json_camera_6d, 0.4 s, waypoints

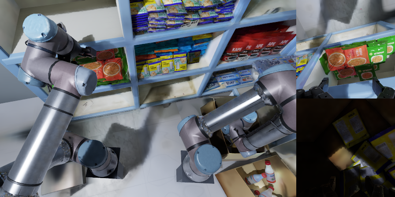R 628 236 1234, 24 47 85, -75 -47 47, 62. L -290 -187 785, 2 0 100, -100 -3 2, 88. Camera 1346, 0 -49 -87
{"right": {"position": [0.628, 0.236, 1.234], "rotation": [-0.620, 0.749, -0.235, -0.747, -0.471, 0.469], "gripper": 0.062}, "left": {"position": [-0.290, -0.187, 0.785], "rotation": [-0.034, 0.999, -0.004, -0.999, -0.034, 0.017], "gripper": 0.088}}

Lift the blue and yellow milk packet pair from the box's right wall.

{"right": {"position": [0.640, 0.252, 1.258], "rotation": [-0.625, 0.741, -0.245, -0.739, -0.461, 0.492], "gripper": 0.050}, "left": {"position": [-0.290, -0.188, 0.785], "rotation": [-0.034, 0.999, -0.004, -0.999, -0.034, 0.017], "gripper": 0.088}}
